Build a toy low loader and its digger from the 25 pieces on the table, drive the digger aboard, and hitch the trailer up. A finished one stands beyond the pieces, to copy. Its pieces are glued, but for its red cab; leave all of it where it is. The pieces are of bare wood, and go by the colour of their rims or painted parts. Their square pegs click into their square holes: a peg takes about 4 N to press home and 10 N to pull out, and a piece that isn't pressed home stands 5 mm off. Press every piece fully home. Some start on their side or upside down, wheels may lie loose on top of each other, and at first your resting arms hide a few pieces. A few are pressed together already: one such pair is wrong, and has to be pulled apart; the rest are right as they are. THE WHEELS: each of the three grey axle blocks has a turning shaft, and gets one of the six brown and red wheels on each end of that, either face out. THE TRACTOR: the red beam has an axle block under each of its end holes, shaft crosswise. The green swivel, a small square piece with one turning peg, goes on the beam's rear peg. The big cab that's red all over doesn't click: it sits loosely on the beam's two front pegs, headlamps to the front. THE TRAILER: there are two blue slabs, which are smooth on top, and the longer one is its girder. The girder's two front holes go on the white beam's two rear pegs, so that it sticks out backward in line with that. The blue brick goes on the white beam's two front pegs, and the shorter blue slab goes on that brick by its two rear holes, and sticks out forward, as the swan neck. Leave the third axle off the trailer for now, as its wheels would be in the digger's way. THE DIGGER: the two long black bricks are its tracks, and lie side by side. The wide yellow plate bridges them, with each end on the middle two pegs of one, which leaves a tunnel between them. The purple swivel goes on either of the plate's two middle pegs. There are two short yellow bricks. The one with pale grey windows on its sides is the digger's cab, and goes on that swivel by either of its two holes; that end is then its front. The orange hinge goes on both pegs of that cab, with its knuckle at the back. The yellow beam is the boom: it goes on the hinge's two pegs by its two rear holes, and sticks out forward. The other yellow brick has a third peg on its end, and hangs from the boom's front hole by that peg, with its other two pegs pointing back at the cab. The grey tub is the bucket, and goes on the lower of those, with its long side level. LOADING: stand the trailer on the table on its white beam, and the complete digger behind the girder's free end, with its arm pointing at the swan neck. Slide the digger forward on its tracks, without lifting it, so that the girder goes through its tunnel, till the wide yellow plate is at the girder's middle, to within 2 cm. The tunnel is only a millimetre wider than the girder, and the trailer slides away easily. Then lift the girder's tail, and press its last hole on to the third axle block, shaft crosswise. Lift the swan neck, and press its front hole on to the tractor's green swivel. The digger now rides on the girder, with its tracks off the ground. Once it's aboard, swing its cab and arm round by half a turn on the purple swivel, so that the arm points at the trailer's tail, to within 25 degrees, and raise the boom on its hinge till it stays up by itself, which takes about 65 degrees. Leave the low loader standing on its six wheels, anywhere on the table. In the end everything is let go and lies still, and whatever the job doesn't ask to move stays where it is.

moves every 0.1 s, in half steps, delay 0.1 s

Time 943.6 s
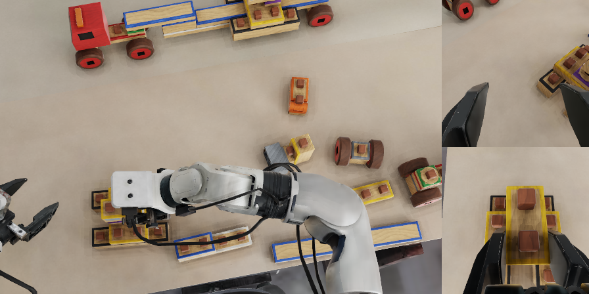C572 R464709296431572495491499600031e539674287 L432705302550551570581499442061e427658233

hold
R502498502
R502496502
R502494502
R500494500
R500494500
R498494502
R498492502
R498494502
R498494502
R498494502
R498494502
R498494502
R498494502
R498494502
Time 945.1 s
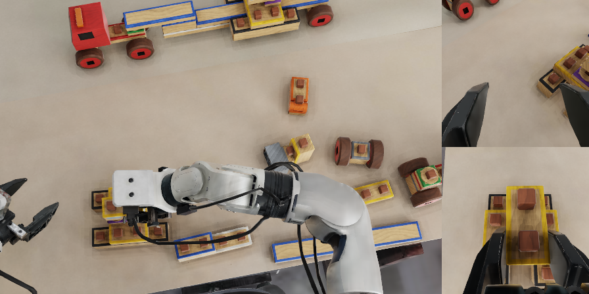C572 R464709297431573495491498600031e539674287 L432705302550551570581499442061e427658233

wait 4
R500502498
R498504498
R498506496
R498506496
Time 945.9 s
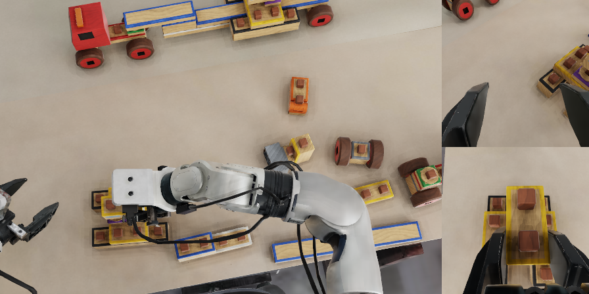C572 R464708297431572495491498600031e539674287 L432705302550551570581499442061e427658233

R500506496
R500506496
R500506496
R500506498
R500506498
R500506498
R502506498
R502506498
R500506498
R500504498
R500504498
R500504498
R500504498
R500504498
hold
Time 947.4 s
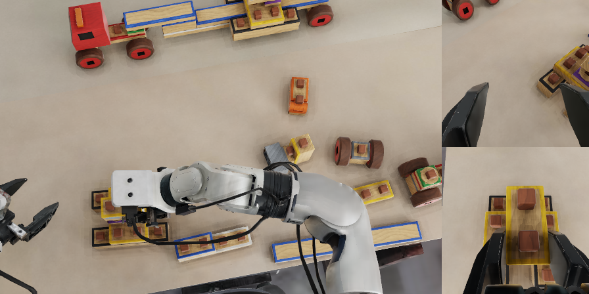C572 R464709296431572495491499600031e539674287 L432705302550551570581499442061e427658233

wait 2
R500502500
hold
R500504500
hold
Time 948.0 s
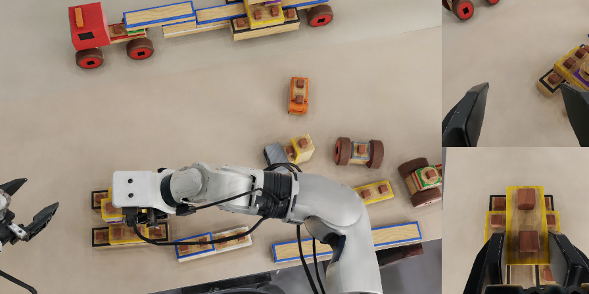C572 R464710296431572495491499600031e539675287 L432705302550551570581499442061e427658233

hold
hold
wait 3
R502504500498502500490
R502504500
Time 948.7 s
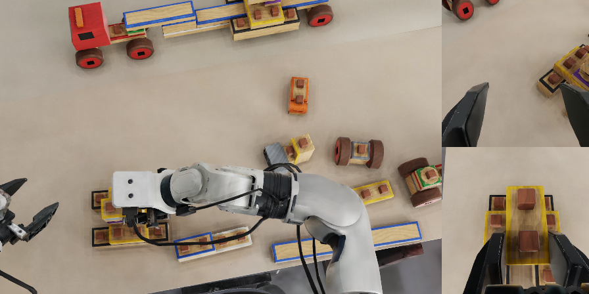C572 R464710296431572495491499600031e539675287 L432705302550551570581499442061e427658233

R502504500496502500490
hold
hold
hold
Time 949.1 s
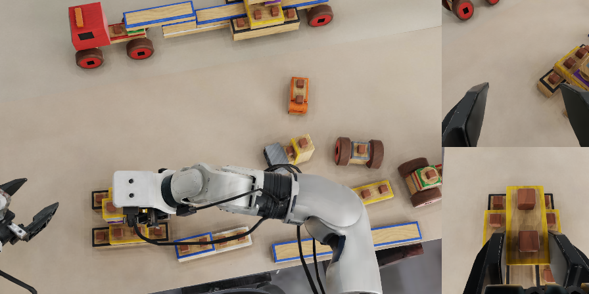C572 R464710296431572495492500600031e539675286 L432705302550551570581499442061e427658233

hold
R500502500
hold
R502506500
R502510500
R504512500500502498490
R506514501
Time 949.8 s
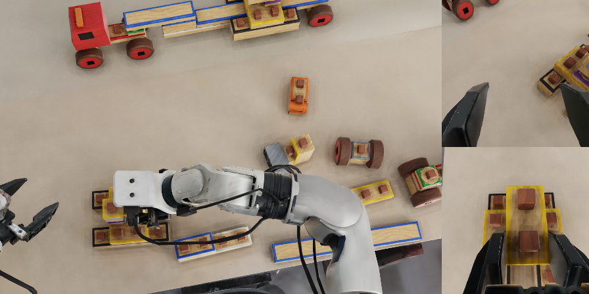C572 R464711296431572494493501600031e539676286 L432705302550551570581499442061e427658233

R508518499501502494490
R508520499499500494490
R510522499499500492490
R510524501499500492490
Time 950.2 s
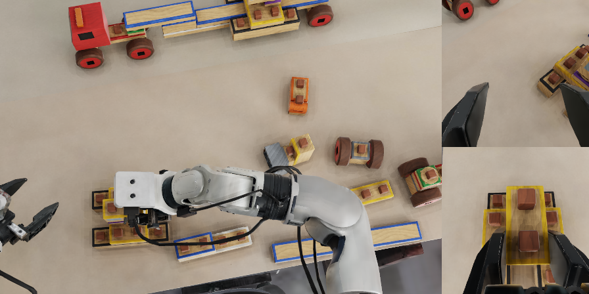C572 R464712296431572495493501600031e539676286 L432705302550551570581499442061e427658233

R510520501499502494490
R510518499499502494490
R510518497499502492490
R510518499499502492490
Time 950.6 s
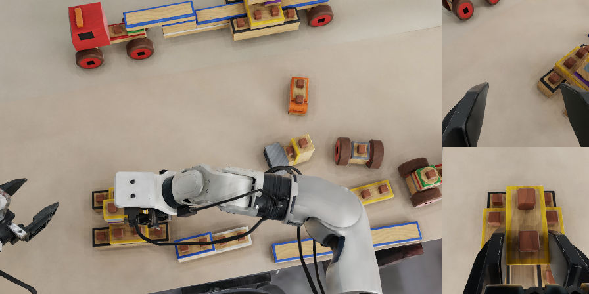C572 R464712296431572495493500600031e539676286 L432705302550551570581499442061e427658233

R510518501499502494490
R510518501499502494490
R508518499499502494490
R510518499499502492490
R510518499499502492490
R510518499499502494490
R510518499499502494490
R508518499499502494490
R510518499499502492490
R506508501498500496490
R500498498500500500490
R500498498500500500517
R502500500500500500517
R500500500500500500514
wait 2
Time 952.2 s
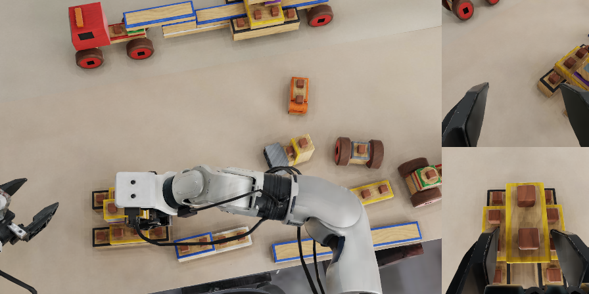C572 R464713296432573495493501600047e539676286 L432705302550551570581499442061e427658233

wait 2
R502490500
R506482501
R514468500
R520458500
R522452499
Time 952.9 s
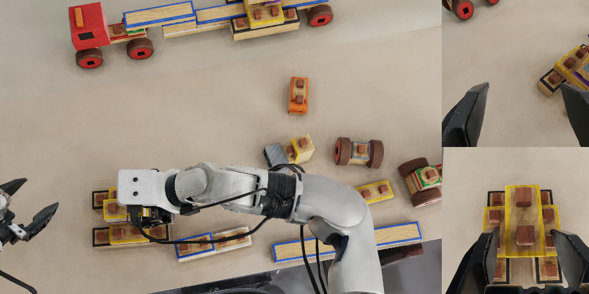C572 R466709297431572495494500600047e541674287 L432705302550551570581499442061e427658233

R522452499
R515468496
R508484497
R502494498
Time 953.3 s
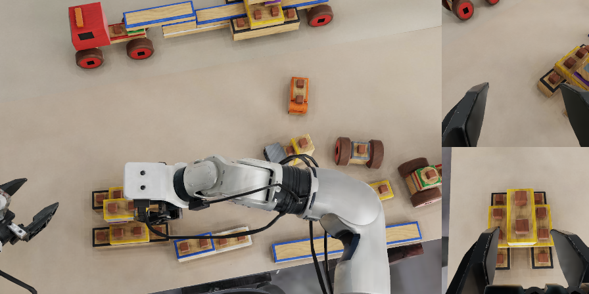C572 R469703297431572495493501600047e544671287 L432705302550551570581499442061e427658233

R502496500
R502496500
R502496502
R502496502
R502496502
R502496502
R502496502
R502496502
R502496502
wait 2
R522502517498516498509
R543508533496530496509
R556512541494540495505
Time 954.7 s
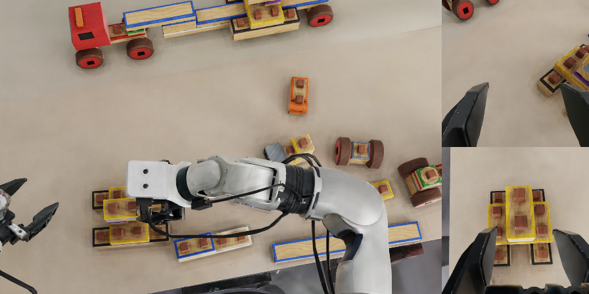C572 R472703300432573500501501600054e546672287 L432705302550551570581499442061e427658233

R556516539494542495500
R556514539494542495500
R558514539493542495500
R558514539493542495500
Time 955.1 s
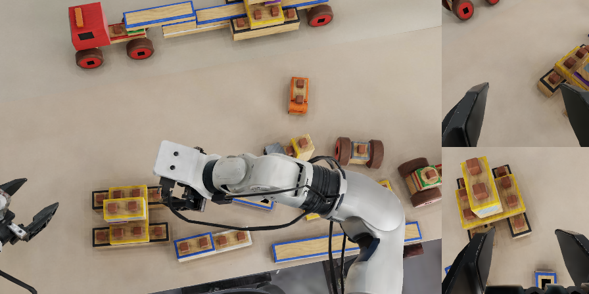C572 R483705307436575516528503596055e552674285 L432705302550551570581499442061e427658233

R558514539493542495500
R558514539493542495500
R558516539493542495500
R560518541493544495500
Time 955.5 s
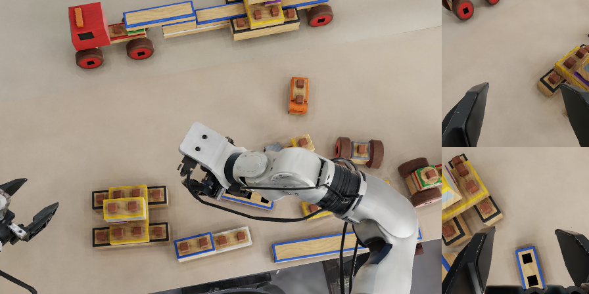C572 R493708315444578529551505586055e557676283 L432705302550551570581499442061e427658233

R560518541493544495500
R562516543493544495500
R562516543492544497500
R562516543492544497500e505522493
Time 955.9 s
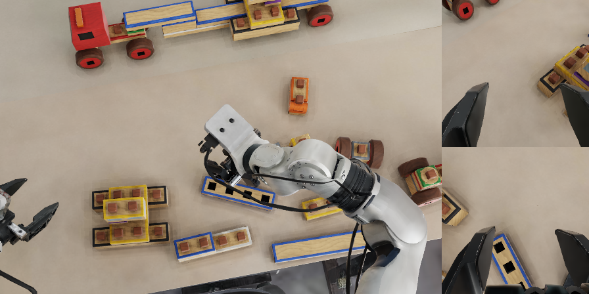C572 R504710322456581539572505569055e560677282 L432705302550551570581499442061e427658233

R562518543493544495500e501524494
R564516541493544495500
R564514541494544495500
R560518539493544495500
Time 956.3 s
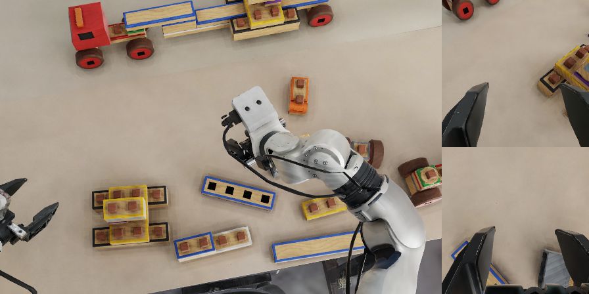C572 R514712330470583546588505548055e560680281 L432705302550551570581499442061e427658233

R562518543493546495500
R562520541493544495500e482518502
R560516541494544495500e477518503
R543512527496528496500
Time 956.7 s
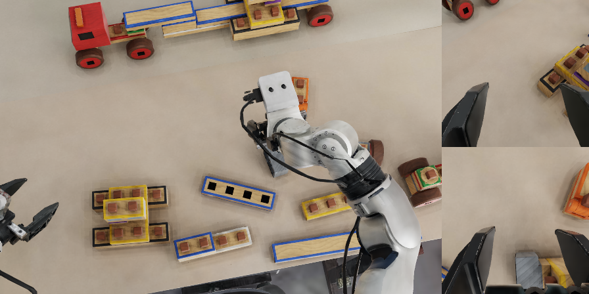C572 R523715337483585549597506523055e559681282 L432705302550551570581499442061e427658233

R547512526497528494500
R538510522497524494500
R537510526497526494500
R526506517498516496500
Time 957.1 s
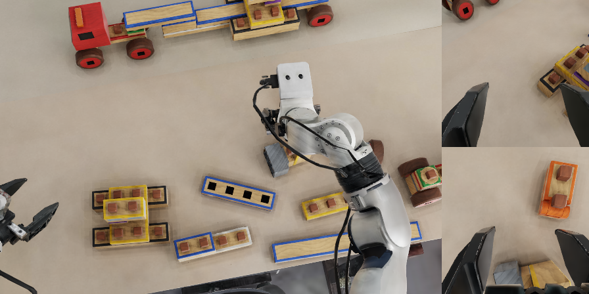C572 R531717341494587549600503507055e556681282 L432705302550551570581499442061e427658233

R523508513498514496500e483506504
R519508512499512494500e483506504
R525508513499514494500
R527506511499512494500
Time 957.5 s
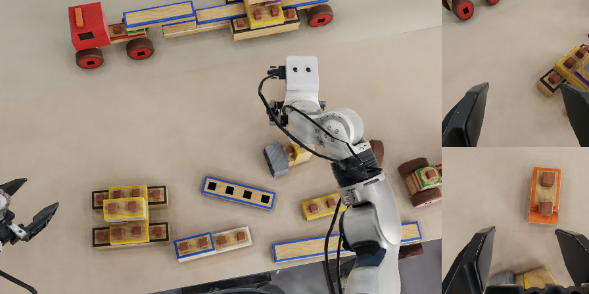C572 R535718343499588548600502498055e554681283 L432705302550551570581499442061e427658233

R515504510500510496500
R513502512500508496500
R513502512500508496500
R511502509501506494500
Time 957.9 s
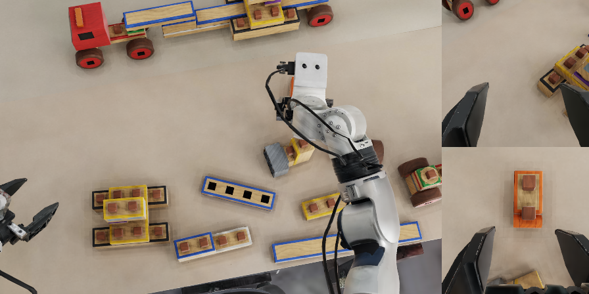C572 R538718345503588547600502491055e553680284 L432705302550551570581499442061e427658233

R506502505501502494500
hold
hold
hold
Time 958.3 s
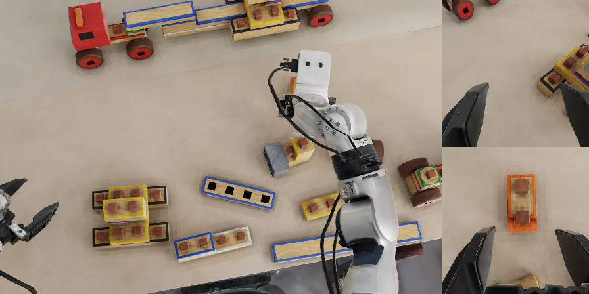C572 R538719345504588547599501489055e552680284 L432705302550551570581499442061e427658233

R499522510
R498546518504500496500
R504554519
R508548519
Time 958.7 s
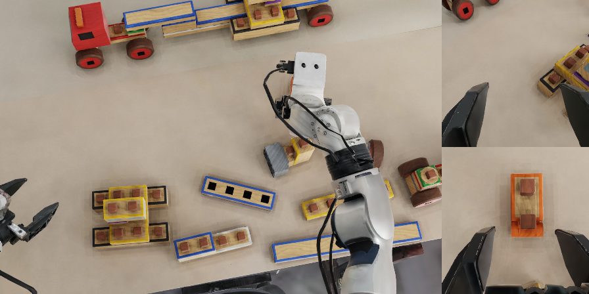C572 R537724348504587548599501489055e550680285 L432705302550551570581499442061e427658233

R511534511
R509520509
R506508505500500498460
R504504502500500498460
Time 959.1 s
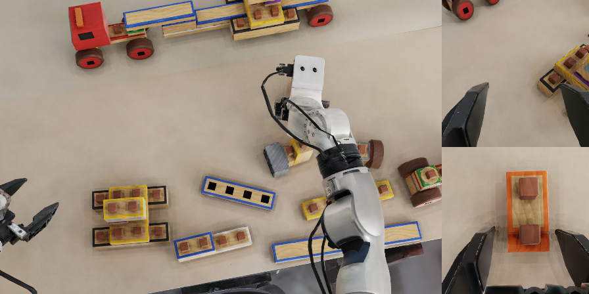C572 R538729349505587548599501488042e547680285 L432705302550551570581499442061e427658233

R504502500500500498460
R502500500500500496470
R502502500500500496470
R500502500500498498470
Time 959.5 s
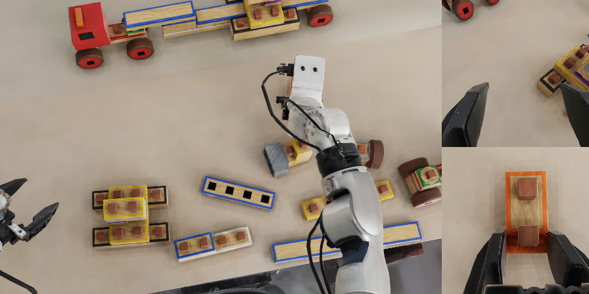C572 R538729349505587548599501488031e547680285 L432705302550551570581499442061e427658233

R500492500
R502484498
R502458500
R500436502
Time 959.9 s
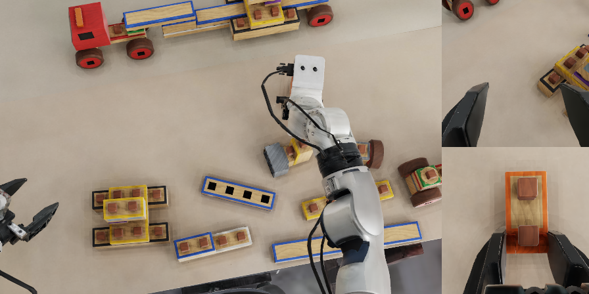C572 R538726349505587548599500489031e547679285 L432705302550551570581499442061e427658233

R498452500
R496478498
R498494498
R500496500
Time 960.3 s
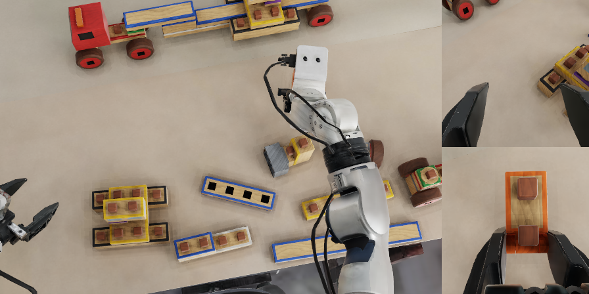C572 R538721349505587548599500489031e548677286 L432705302550551570581499442061e427658233

hold
hold
hold
hold
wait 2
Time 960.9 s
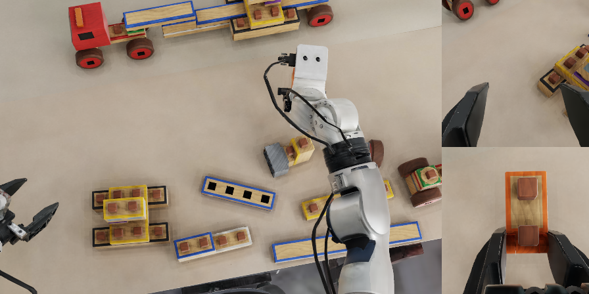C572 R538720349505587549599501489031e549677286 L432705302550551570581499442061e427658233

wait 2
R472490499504488500490
R444478498508474503490
R444476500508474503490
R438476497507472505490
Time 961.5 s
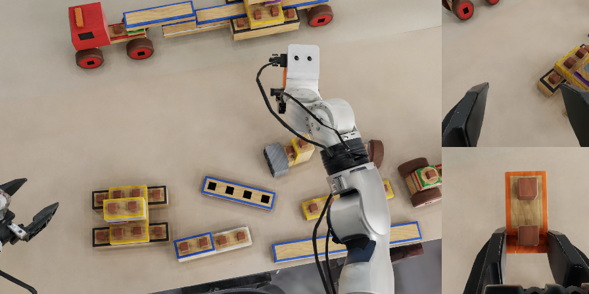C572 R532717349499585552600501500031e549677286 L432705302550551570581499442061e427658233

R430474496507468505490
R432472498509470505490
R432472498509470505490
R426468498509468505490
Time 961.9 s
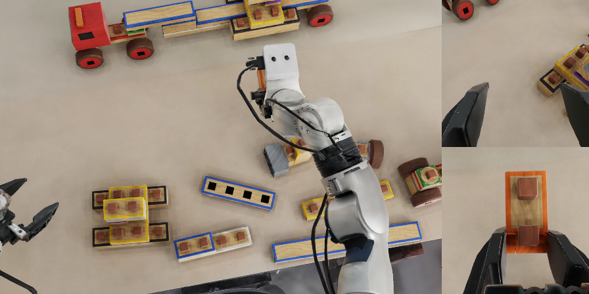C572 R522714349488583554599503516031e547676286 L432705302550551570581499442061e427658233

R436472499510472503490
R436474495508470503490
R429472490510466503490
R441476491508472503490
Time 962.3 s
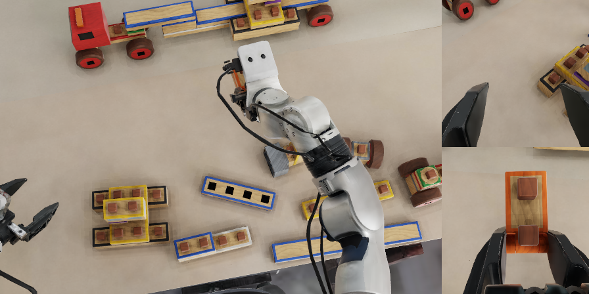C572 R510709348476580555594505535031e545674286 L432705302550551570581499442061e427658233

R439478485508470503490
R432474480506464503490
R444476482506472503490
R444480478506470501490
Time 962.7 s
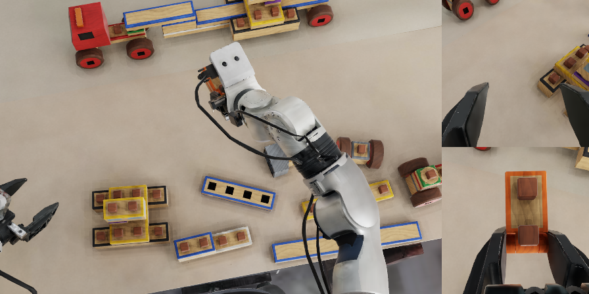C572 R500706345465578552586505552031e543672287 L432705302550551570581499442061e427658233

R437478469506464501490
R450482476504472500490
R449482470504472498490
R440482463504466498490
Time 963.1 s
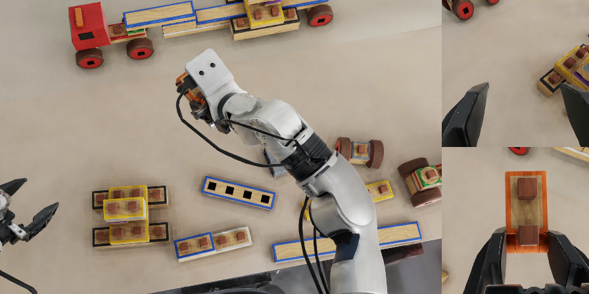C572 R492703340457577546576503565031e541670287 L432705302550551570581499442061e427658233

R451484470504472498490
R454486465502470498490
R449484456502464498490
R440482443500456496490
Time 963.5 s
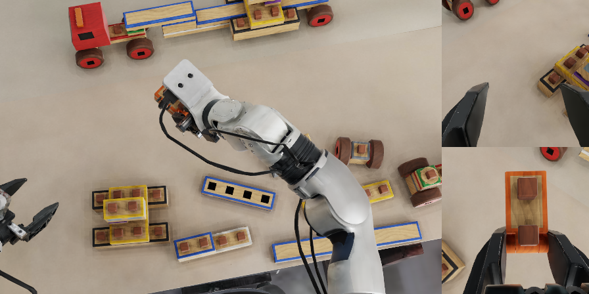C572 R483701334449577538561501579031e539668287 L432705302550551570581499442061e427658233

R444486439501456494490
R451492436499458492490
R457496435499458490490
R461496433499458488490
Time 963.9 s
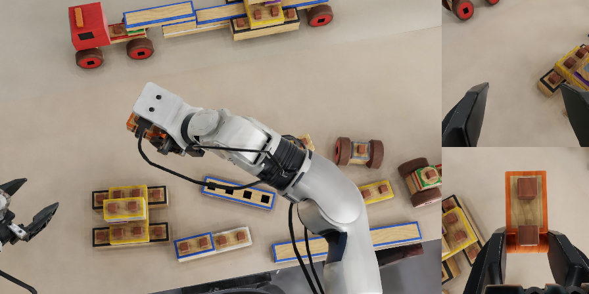C572 R475700322445580522537500593031e535665287 L432705302550551570581499442061e427658233

R465498432497458488490
R471500436497460488490
R478502445497466490490
R483500456499474492490
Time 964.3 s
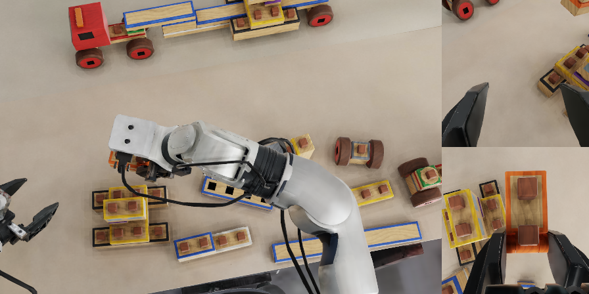C572 R470700311448585507513499599031e532662286 L432705302550551570581499442061e427658233

R487496474500484498490
R488496479500488498490
R486494480500488498490
R486494480500488498490
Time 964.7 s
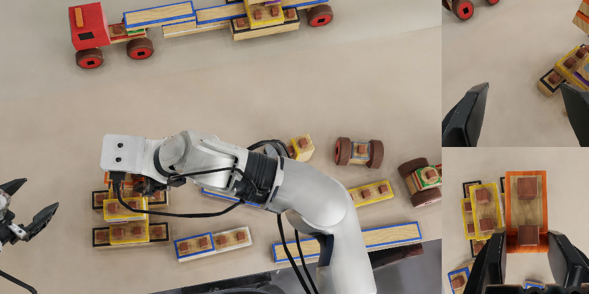C572 R468701305451587502504500600031e531661286 L432705302550551570581499442061e427658233

R488494485498488500490
R489494487500490500490
R487494486500490500490
R487494486500492500490
